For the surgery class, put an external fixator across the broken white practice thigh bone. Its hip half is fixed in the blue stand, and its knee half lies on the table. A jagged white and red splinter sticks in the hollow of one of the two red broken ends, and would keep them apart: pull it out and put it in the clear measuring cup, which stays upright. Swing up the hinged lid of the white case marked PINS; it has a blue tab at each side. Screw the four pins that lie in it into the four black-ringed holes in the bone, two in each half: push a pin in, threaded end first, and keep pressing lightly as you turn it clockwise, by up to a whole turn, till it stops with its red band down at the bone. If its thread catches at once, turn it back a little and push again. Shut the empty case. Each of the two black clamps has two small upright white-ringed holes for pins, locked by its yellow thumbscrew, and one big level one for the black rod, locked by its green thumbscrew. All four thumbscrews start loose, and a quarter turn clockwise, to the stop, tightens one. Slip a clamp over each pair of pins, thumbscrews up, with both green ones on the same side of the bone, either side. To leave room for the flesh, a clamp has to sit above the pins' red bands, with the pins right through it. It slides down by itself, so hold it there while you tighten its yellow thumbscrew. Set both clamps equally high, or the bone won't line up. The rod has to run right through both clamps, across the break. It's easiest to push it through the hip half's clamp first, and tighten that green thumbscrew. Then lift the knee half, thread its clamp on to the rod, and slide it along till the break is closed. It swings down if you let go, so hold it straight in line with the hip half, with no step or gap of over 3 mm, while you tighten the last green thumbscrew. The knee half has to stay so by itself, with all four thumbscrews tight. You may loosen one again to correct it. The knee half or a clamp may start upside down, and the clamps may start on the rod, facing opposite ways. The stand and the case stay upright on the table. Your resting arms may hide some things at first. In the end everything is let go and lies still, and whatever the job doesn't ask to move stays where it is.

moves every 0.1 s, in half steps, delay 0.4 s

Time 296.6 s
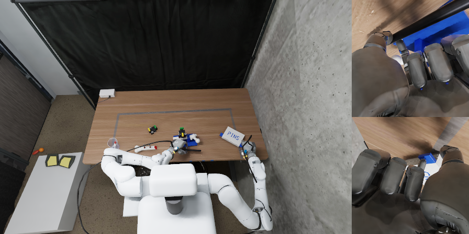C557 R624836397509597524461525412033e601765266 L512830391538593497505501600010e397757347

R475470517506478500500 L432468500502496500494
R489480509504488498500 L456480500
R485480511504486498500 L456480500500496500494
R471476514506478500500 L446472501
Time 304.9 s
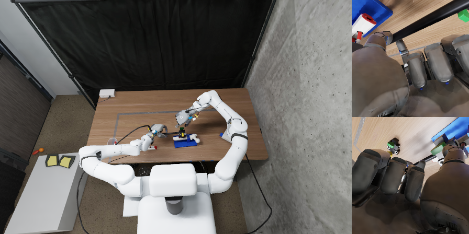C557 R506799426497596526599501510040e581724375 L478817419539592505491499600009e378733339

L512500501
L512500501
L514500501
L512500501
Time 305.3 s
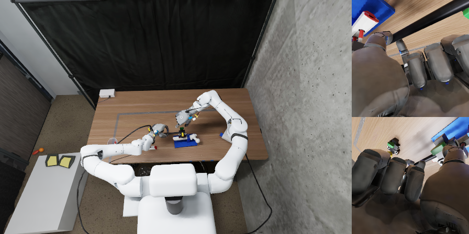C557 R506799426497596526599501510040e581724375 L480817419539592505491499600009e380733341

L512500501
L514500503
L512500501
L512500501
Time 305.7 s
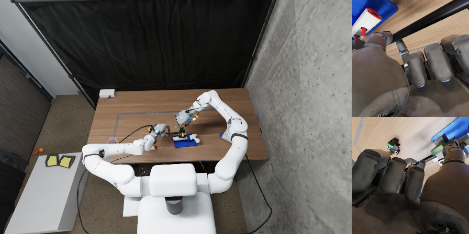C557 R506799426497596526599501510040e581724375 L483817419539592505491499600009e381734343

L500500500
L500500500
hold
hold
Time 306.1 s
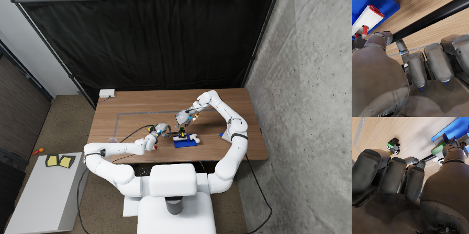C557 R506799426497596526599501510040e581724375 L485817420539592505491499600009e382735344

hold
hold
L500500498500496500494
L506500498
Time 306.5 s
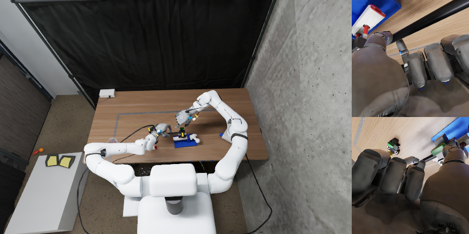C557 R506799426497596526599501510040e581724375 L485817420540592505491499600009e383735345

L510500501
L514500501
L514500501
L514500501
L514500501
L514500501
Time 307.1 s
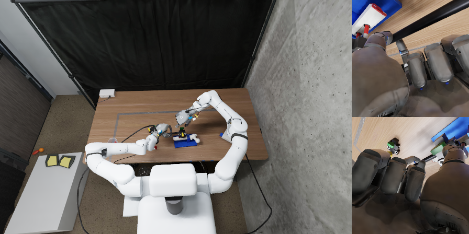C557 R506799426497596526599501510040e581724375 L487817420539592505490499599009e384736346

L514500501
L510500501
hold
hold
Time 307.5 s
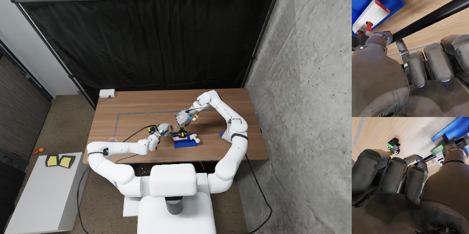C557 R506799426497596526599501510040e581724375 L489817420539592505490499599009e385737347

hold
hold
L500500500500500500518
L500500500500500500518
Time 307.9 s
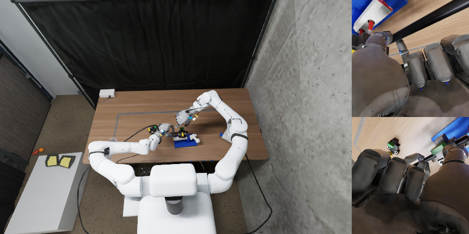C557 R506799426497596526599501510041e581724375 L490817420539592505489499599009e386737348

L500500500500500500512
hold
hold
hold
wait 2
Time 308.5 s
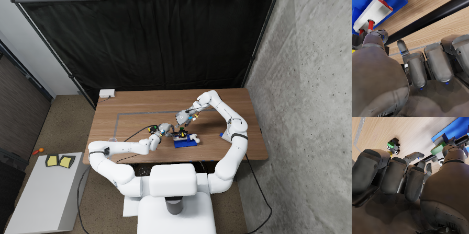C557 R506799426497596526599501510041e581724375 L491817420539592505489499599022e385736348

hold
L490482499
L482464499
R500514500502502498500 L474454499
R498528502e504490500 L470456496
R498532498e502488500 L462468492502500498508
R510526499 L463478490502502496508
R506518498 L465488488
R502510498 L480494493
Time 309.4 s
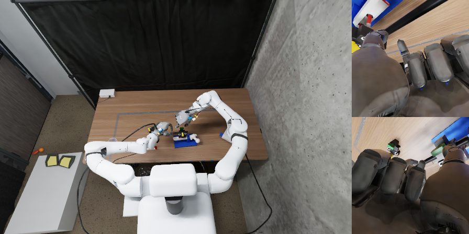C557 R505802427497596527600501509041e581723375 L485809420540592506489498599023e381732343

R502508498 L486494495502500498505
R502510498e502484500 L486492493502500498505
R500510498e500482502 L482496493
R508510500 L486494493500502498500
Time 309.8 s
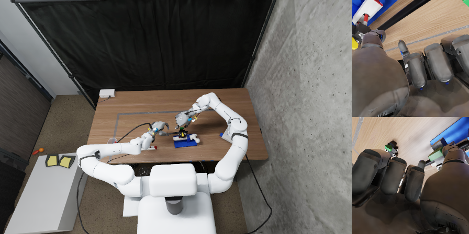C557 R506805427498596527600500509041e581722375 L479807419541591506490498599029e377729338

R502506498 L488494493
R500506498 L484496495
R500506500 L484496495500500498500
R500506498 L492496496
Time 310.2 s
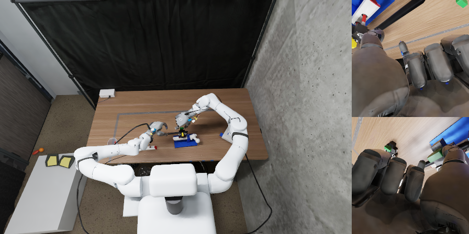C557 R506806427498596527600500509041e581721375 L477805418542590507490497599033e375728334

R500506498e500490500 L498500496
R500504498e500488500
R504502498500500498460
R502500498500500500460
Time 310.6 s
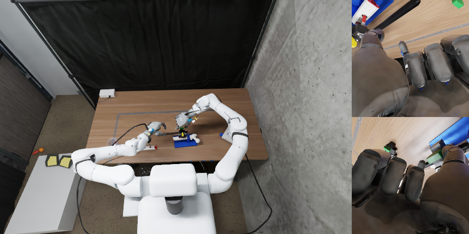C557 R506807427498596527600500509041e581721375 L474804417543590507490497599033e373728332

R500500500500500500475
R500500500500500500475
R500500500500500500475
hold
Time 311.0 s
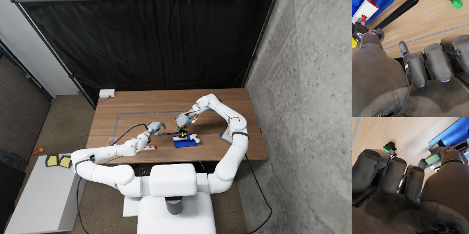C557 R506808427498596527600500509028e581720375 L474804417543590507490497599033e373728331

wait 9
Le497524482
Le496550466
Le498562456
Le503566454
L492504498e505570448
L490508493e509580440
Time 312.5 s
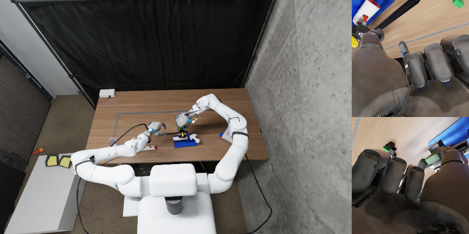C557 R506808427498596527600500509028e581720375 L475804417543590507491497600033e373731329

L488510493e514592431
L486508495e522608421
L482508497e529620411
L476508497e527608415
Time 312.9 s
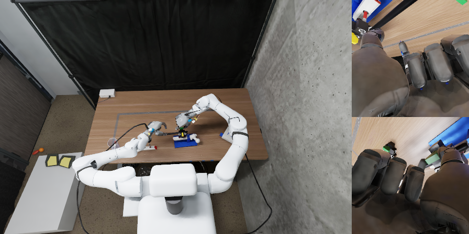C557 R506808427498596527600500509028e581720375 L476803417544589507491496600033e374739325

L470508498498494504500e523594419
L462510500498492504500e518580425
L458510500498492504500e516568431
L456512500498492504500e512554437
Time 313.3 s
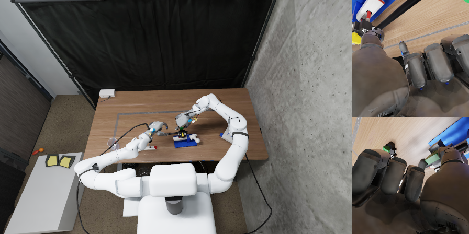C557 R506808427498596527600500509028e581720375 L479803417545589507493496600033e375745322

L456512500498492504500
L456514500496492506500
L464512498498494506500e504524464
L470510498498496504500e506526466
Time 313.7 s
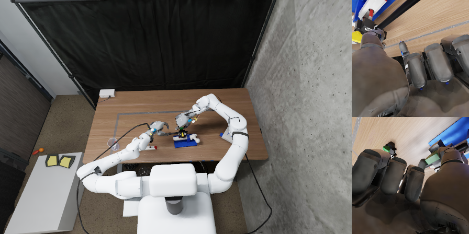C557 R506808427498596527600500509028e581720375 L480803417545589507494495600033e376751319

L472510496496494504500
L466512498498494506500
L470508496498496504500
L478506497
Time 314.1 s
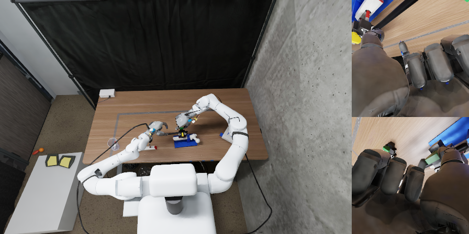C557 R506808427498596527600500509028e581720375 L478803417545589507493495600033e377753316

L482504501
L488500503
L494500502
hold
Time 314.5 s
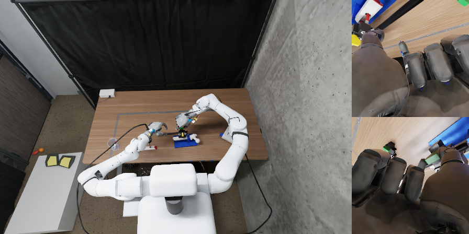C557 R506808427498596527600500509028e581720375 L476804416544590507491497600033e377755314

hold
hold
hold
R500500500498512500490 L472500490502500500505
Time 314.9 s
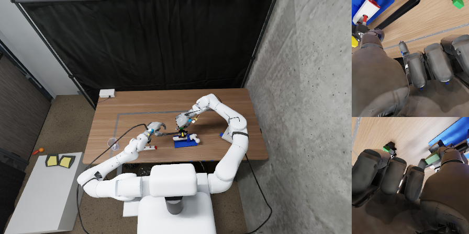C557 R506808427498596527600500509028e581720375 L474804417543590507490497599033e377754312

R500500500494522500490 L445500479502500498505
R502500500494524502490 L425504476
R500500498494526502490 L423506474502500498505
R500500498494526502490 L423508476502500498505e478416465
R500500498494524502490 L423512474502500500500e488440455
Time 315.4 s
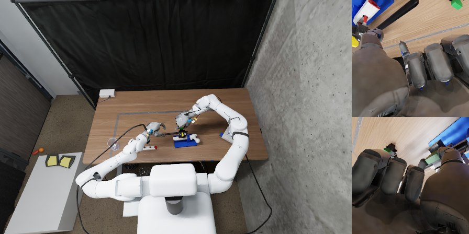C557 R506808427500597525600499501028e583720374 L470804415545589508490496599036e375749310

R500500498492524502490 L425516474
R500500498492526504490 L426522470500500498500
R500500498494526504490 L424524470e504516432
R500500498494526504490 L422532470500500498500e508546420
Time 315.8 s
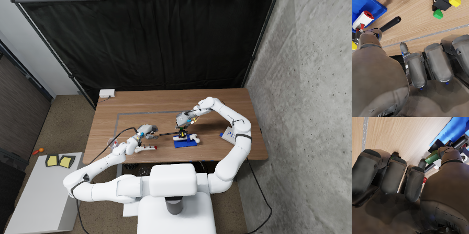C557 R506808427504598519598499481028e588722371 L455804410547588510491494599041e370735301

R500500498494526504490 L419534473500496494500
R500500498494524504490 L427530478502498494500
R500500498494526504490 L429534478e514542457
R500500498494528504490 L433538478502498498500e518546461
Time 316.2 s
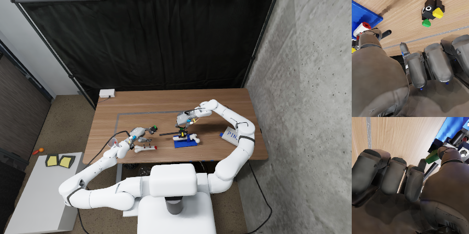C557 R506808427506599514594500465028e593723368 L443808405548587510493493599041e370735292

R500500498496526504490 L443532487
R500500498496528506490 L464538492
R500500498494530508490 L482546493500500498500
R500500498496524506490 L494542494e514538501
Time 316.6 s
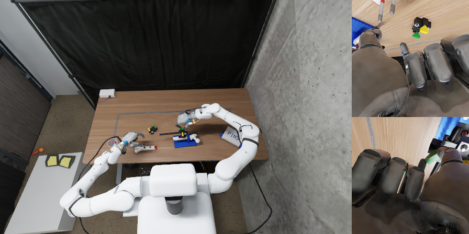C557 R507808427506599508585500448028e598724364 L430814400550586511493492599041e372742283

R500500498498518504490 L500534498e516538497
R498498500498514504490 L506524504
R498500500498512504490 L506520504
R498500500498512502490 L506518502
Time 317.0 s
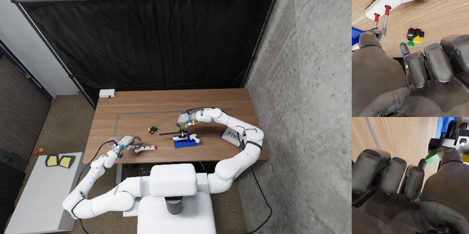C557 R507808426503600504574500433028e602725359 L425822398550586511492492599041e374747282

R498500500498510502490 L506516500
R500498500498508502490 L506514500
R500498500498508502490 L504514500
R498498500500506502490 L504512502
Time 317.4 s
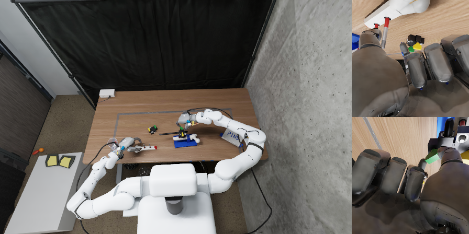C557 R507808426502600502567500426028e604726357 L425827398551585511492491599041e376752282

R498498498498520506490 L502506502
R500498498495534510490
R500498498495538510490
R500498498495538510490
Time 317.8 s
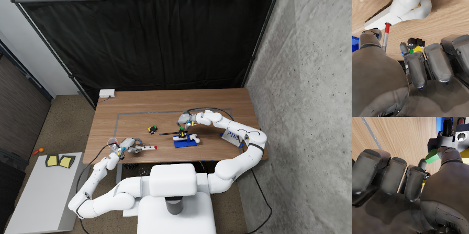C557 R507808426501600501564500423028e606727356 L426830398551585511492492599041e377753283

R498498498495538510490
R498498498497540512490
R498498498499540512490
R498498498499538512490
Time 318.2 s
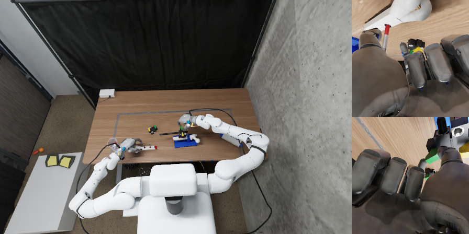C557 R507808426495600498542500409028e608728352 L426830398551585512492491599041e377754283

R498498498499532510490
R500498498500526508490
R498498500500514504490
hold
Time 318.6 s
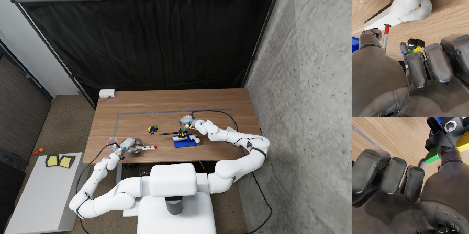C557 R507808426486599498515500401028e609731350 L426830398551585512492491599041e377754283

Re500510496
Re500510496
hold
hold
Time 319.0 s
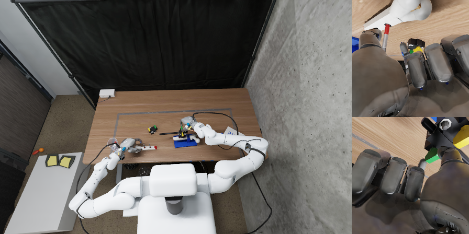C557 R507808426483599500504500400027e608734350 L426830398551585512492491599041e377754283

hold
R500498504502500500514 L500518498
R500498506502500500509 L500538498502502500500
R498498506502500500509 L500546498
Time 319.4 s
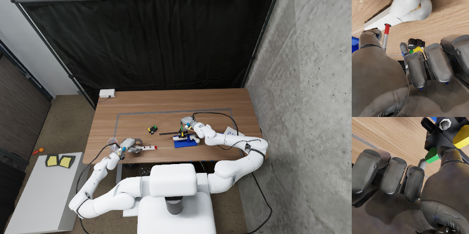C557 R507808426483598499504500400027e608735350 L426830398551585512492491599041e377754283

R500498504 L500540502
R497472510 L500534504
R497446516 L502534502
R469444524504492496500 L502520502
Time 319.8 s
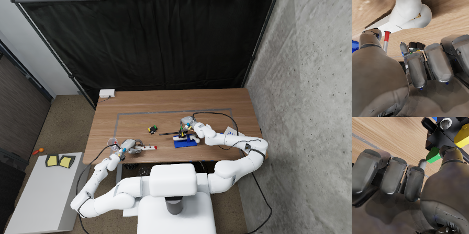C557 R507808426483598500504501400032e608734350 L426836398551585512493491599041e378757284

R443458525505486490500 L502506500
R449478515502488492500
R449490513502490492506 L500500500500500500460
R443502517503488490506 L500500500500500500460
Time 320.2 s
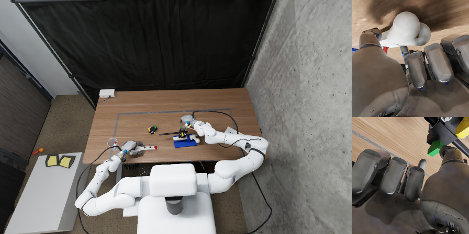C557 R505802428484599500505501400032e607733353 L426842398551585512493491599041e380761286

R423500516505482488500 L500500500500500500479
R451500511502488492500 L500500500500500500479
R451500511502490492500 L500500500500500500479
R443502517503488488500
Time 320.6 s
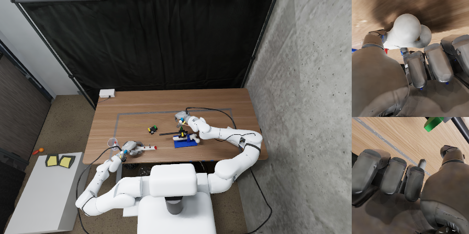C557 R494799431490600500514502401036e599732361 L426842398551585512493490599025e380761286

R423498516503482488500
R451498511502488492500
R453502513502490492507
R443508513503488490507
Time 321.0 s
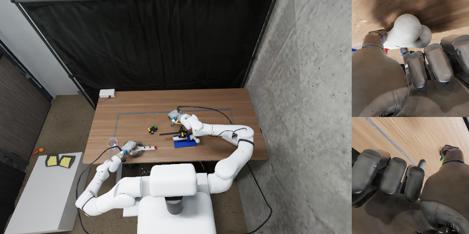C557 R481800434498600502525502403036e588731369 L426842398551585512493490599025e380761286

R425506514505484488505
R429516512503486488500
R431528510503488490500
R452526507502492492500e445518509
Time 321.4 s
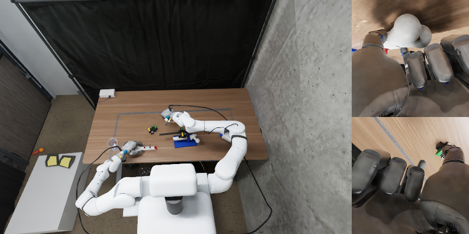C557 R471800436503600503532502405042e578729375 L426842398551585512493491599025e380761286

R456534504500494494500
R450546499498494496500
R458538496500494496500
R464542496500496496500
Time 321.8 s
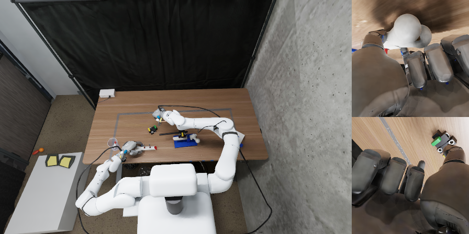C557 R458804438509599507541502409043e564730379 L426842398551585512493491599025e380761286

R464544500500496496500
R464546496
R480528495
R484524497500498498500
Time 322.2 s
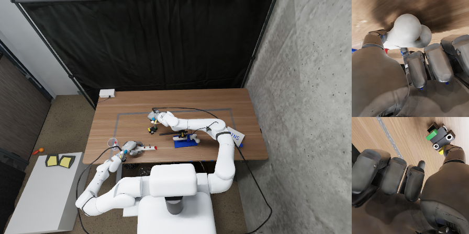C557 R450811438511599507544502410043e555734379 L426842398551585512493491599025e380761286

R482522499
R480524497500498498500
R486520497
R488516497500498498500
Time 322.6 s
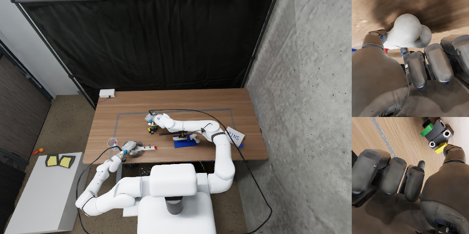C557 R445817438512599508545501411043e548736379 L426842398551585512493491599025e380761286

R490514497
R488514497
R490516497500498498500
R490514497
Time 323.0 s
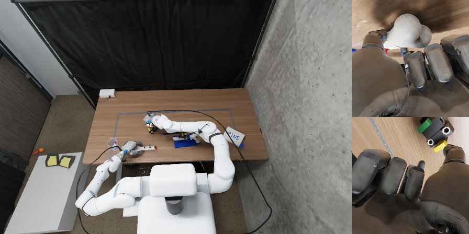C557 R442820438513599508546501411043e545738378 L426842398551585512493491599025e380761286

R494508498
R498504498
hold
hold
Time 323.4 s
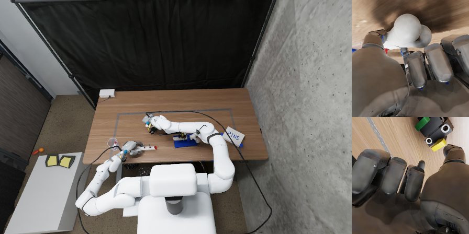C557 R440822438514599508547501412043e542739377 L426842398551585512493491599025e380761286

hold
hold
hold
hold
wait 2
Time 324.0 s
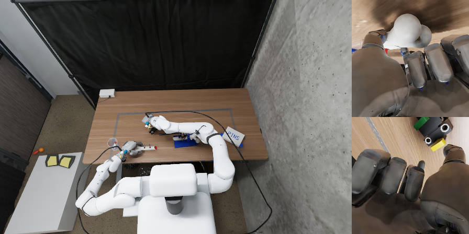C557 R440823437514599508547501412043e541739377 L426842398551585512493491599025e380761286

R500518502
R500534504498502498500
R500536504
R500532500
R500526500
R502524500
R500516500
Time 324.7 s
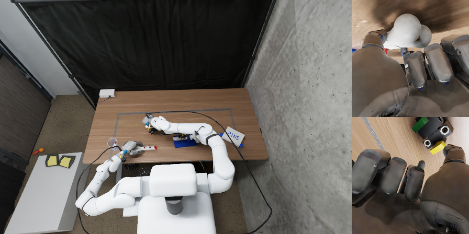C557 R439827438515599508547500412043e540741376 L426842398551585512493491599025e380761286

R500514500
R500516498
R500518498
R500518498
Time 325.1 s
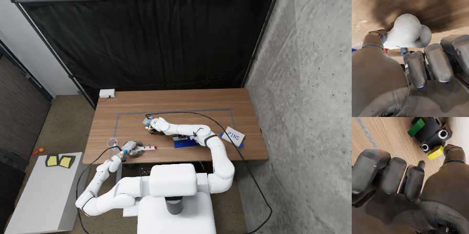C557 R440831438515599507547499411043e538743375 L426842398551585512493491599025e380761286

R500512500
R500506500500500500460
R500502500500500500460
R500502500500500500475
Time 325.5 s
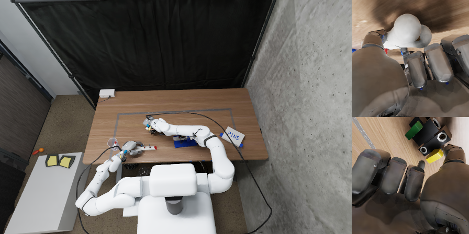C557 R440834438515599507547499412043e537744374 L426842398551585512493491599025e380761286

R500502500500500500475
R500502500500500500475
hold
hold
